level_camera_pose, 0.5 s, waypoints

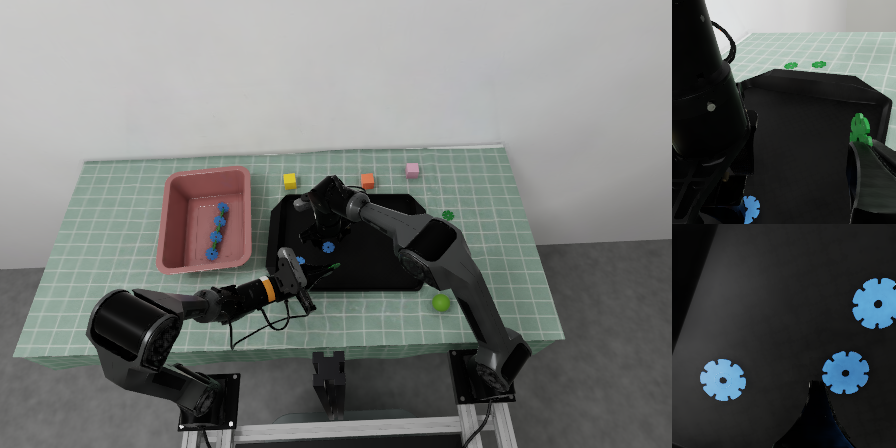R -30 886 454, -3 100 3, 91 2 41, 47. L -32 797 333, 84 31 45, 43 14 -89, 1. Camera 932, -1 87 49, 100 1 0
R493721364497600503591502541047 L492699333584531545543514411001

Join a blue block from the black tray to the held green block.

R493731363500600500591500542047 L492699333584531545543514411000
